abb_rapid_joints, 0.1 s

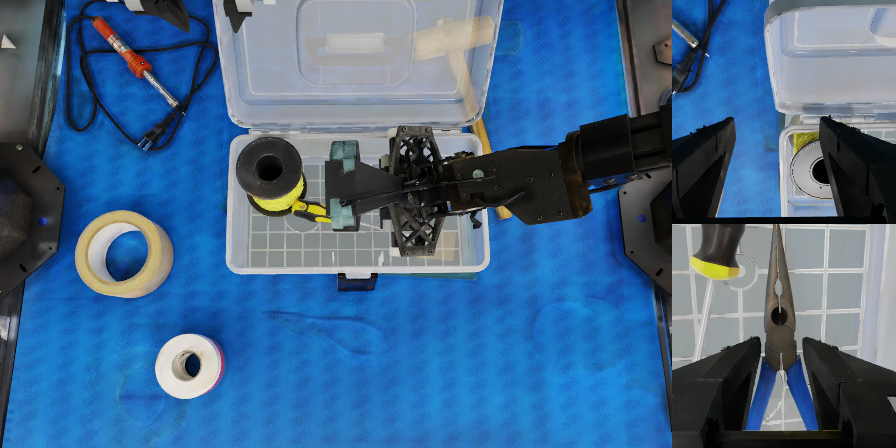R joints 1 16 29 -21 32 13, 35 -60 29, 20 26 -94, 98 3 21, 22. L joints 26 1 6 4 82 -65, 172 140 218, 8 1 -100, 0 -100 -1, 41. Camera -138 10 678, 20 0 -98, 1 -100 0
T_ROB_R: MoveAbsJ [0.9,15.6,28.6,-20.5,32.2,13.5], vmax, fine, tool0;
T_ROB_R: g_MoveTo 21.9;
T_ROB_L: MoveAbsJ [25.9,1.0,5.6,4.2,82.4,-65.0], vmax, fine, tool0;
T_ROB_L: g_MoveTo 40.6;

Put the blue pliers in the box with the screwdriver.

T_ROB_R: g_MoveTo 0.0;
T_ROB_L: MoveAbsJ [26.2,0.8,5.4,4.7,82.1,-65.2], vmax, fine, tool0;
T_ROB_L: g_MoveTo 41.5;
